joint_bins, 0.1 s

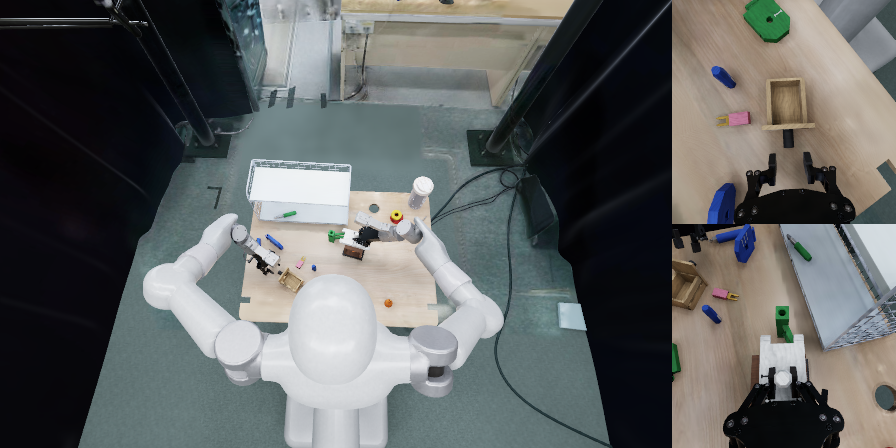R joints 38 39 -59 -78 23 19 45, 460 -66 131, 18 69 -70, 97 -25 1, 17. L joints -70 49 113 -64 -21 -31 -59, 342 266 75, -27 -43 -86, -86 52 1, 33. Camera -17 -4 1415, 38 2 -92, 3 -100 -1

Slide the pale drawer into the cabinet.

128 128 128 128 128 128 128 0 131 127 128 128 131 127 134 122
